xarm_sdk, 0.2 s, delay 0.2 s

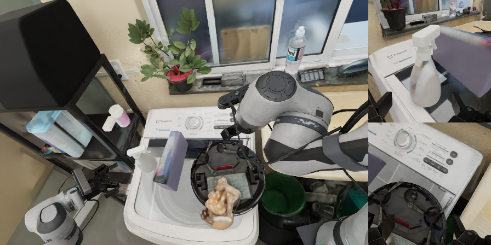R 377 -146 401, 39 9 -92, 21 -98 0, 88. L 418 372 280, 48 -81 -32, -87 -48 -9, 88. Camera -18 -19 998, 65 8 -76, -16 -96 -23
right.set_servo_cartesian([376.8, -145.6, 401.5, -179.7, -23.3, 11.9])
right.set_gripper_position(850)
left.set_servo_cartesian([417.8, 372.2, 279.8, -164.1, -70.3, -76.0])
left.set_gripper_position(850)

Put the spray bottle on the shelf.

right.set_servo_cartesian([389.3, -155.1, 408.9, -179.8, -23.9, 10.9])
left.set_servo_cartesian([417.8, 372.2, 279.7, -164.0, -70.3, -76.2])
left.set_gripper_position(846)
